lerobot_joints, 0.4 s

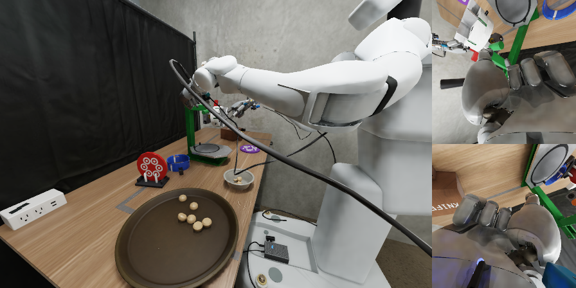R joints -57 -12 3 -133 -58 -45 57, 556 -236 219, 40 60 -70, -72 67 16, 50, tips -26 -126 246, -21 -187 246, -3 -140 142, 17 -141 135, 35 -148 125. L joints 17 58 34 -108 -11 14 -28, 610 91 330, -7 -63 -77, 100 -4 -5, 40, tips -62 141 224, -61 191 226, -30 149 127, -9 151 124, 10 157 116. Camera 279 780 407, 33 -88 -34, -94 -35 -1
{"right_j1.pos": -57.5, "right_j2.pos": -12.4, "right_j3.pos": 2.8, "right_j4.pos": -133.1, "right_j5.pos": -58.3, "right_j6.pos": -45.0, "right_j7.pos": 56.7, "right_grip.pos": 53, "right_thumb_x.pos": -25.6, "right_thumb_y.pos": -126.3, "right_thumb_z.pos": 246.1, "right_index_x.pos": -21.4, "right_index_y.pos": -187.1, "right_index_z.pos": 246.5, "right_middle_x.pos": -3.3, "right_middle_y.pos": -139.6, "right_middle_z.pos": 141.7, "right_ring_x.pos": 16.8, "right_ring_y.pos": -141.4, "right_ring_z.pos": 135.3, "right_little_x.pos": 35.0, "right_little_y.pos": -147.6, "right_little_z.pos": 124.6, "left_j1.pos": 16.8, "left_j2.pos": 58.2, "left_j3.pos": 34.3, "left_j4.pos": -108.2, "left_j5.pos": -11.5, "left_j6.pos": 13.9, "left_j7.pos": -28.3, "left_grip.pos": 41, "left_thumb_x.pos": -62.2, "left_thumb_y.pos": 140.8, "left_thumb_z.pos": 223.9, "left_index_x.pos": -61.3, "left_index_y.pos": 190.6, "left_index_z.pos": 225.6, "left_middle_x.pos": -30.1, "left_middle_y.pos": 149.3, "left_middle_z.pos": 127.2, "left_ring_x.pos": -9.0, "left_ring_y.pos": 150.7, "left_ring_z.pos": 123.6, "left_little_x.pos": 10.4, "left_little_y.pos": 156.8, "left_little_z.pos": 115.9}

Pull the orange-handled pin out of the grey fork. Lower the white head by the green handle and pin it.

{"right_j1.pos": -50.7, "right_j2.pos": -10.1, "right_j3.pos": 7.4, "right_j4.pos": -126.9, "right_j5.pos": -43.0, "right_j6.pos": -46.0, "right_j7.pos": 61.2, "right_grip.pos": 55, "right_thumb_x.pos": -25.4, "right_thumb_y.pos": -126.8, "right_thumb_z.pos": 246.0, "right_index_x.pos": -21.3, "right_index_y.pos": -186.9, "right_index_z.pos": 246.5, "right_middle_x.pos": -3.3, "right_middle_y.pos": -139.6, "right_middle_z.pos": 141.7, "right_ring_x.pos": 16.8, "right_ring_y.pos": -141.4, "right_ring_z.pos": 135.3, "right_little_x.pos": 35.0, "right_little_y.pos": -147.6, "right_little_z.pos": 124.6, "left_j1.pos": 16.8, "left_j2.pos": 58.2, "left_j3.pos": 34.3, "left_j4.pos": -108.2, "left_j5.pos": -11.5, "left_j6.pos": 13.9, "left_j7.pos": -28.3, "left_grip.pos": 43, "left_thumb_x.pos": -62.2, "left_thumb_y.pos": 141.1, "left_thumb_z.pos": 223.9, "left_index_x.pos": -61.0, "left_index_y.pos": 189.8, "left_index_z.pos": 225.5, "left_middle_x.pos": -30.1, "left_middle_y.pos": 149.3, "left_middle_z.pos": 127.2, "left_ring_x.pos": -9.0, "left_ring_y.pos": 150.7, "left_ring_z.pos": 123.6, "left_little_x.pos": 10.4, "left_little_y.pos": 156.8, "left_little_z.pos": 115.9}
